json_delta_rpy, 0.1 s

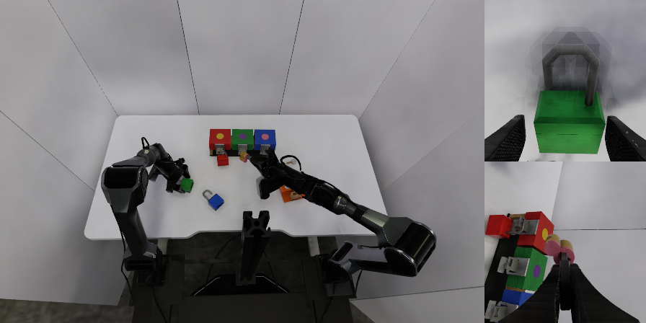R 288 -33 272, 64 67 -38, 36 17 92, 7. L 317 241 33, -9 -33 -94, 97 -24 -1, 63. Camera -140 27 1003, 50 -2 -86, -1 -100 2

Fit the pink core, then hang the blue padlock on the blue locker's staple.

{"right": {"grip": 0.00}, "left": {"position": {"x": -9.2, "y": -16.1, "z": 6.9}, "rotation": {"roll": 0.3, "pitch": -0.1, "yaw": -4.2}}}
